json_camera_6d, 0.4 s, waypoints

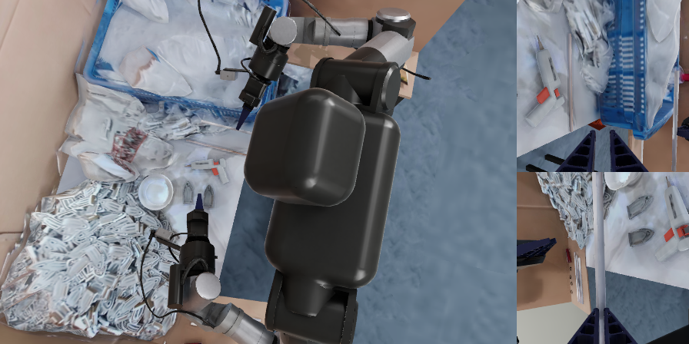R -57 -130 1067, -49 79 36, 12 -35 93, 6. L -167 73 1056, -13 -78 61, 11 -63 -77, 13. Camera 1252, 0 -16 -99
{"right": {"position": [-0.057, -0.130, 1.067], "rotation": [-0.862, -0.501, -0.074, 0.122, -0.347, 0.930], "gripper": 0.006}, "left": {"position": [-0.167, 0.073, 1.056], "rotation": [-0.986, 0.032, -0.165, 0.109, -0.627, -0.771], "gripper": 0.013}}

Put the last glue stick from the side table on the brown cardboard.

{"right": {"position": [-0.135, -0.056, 1.054], "rotation": [-0.860, -0.509, -0.022, 0.076, -0.172, 0.982], "gripper": 0.000}, "left": {"position": [-0.177, -0.003, 1.039], "rotation": [-0.992, 0.051, -0.116, 0.078, -0.471, -0.879], "gripper": 0.013}}
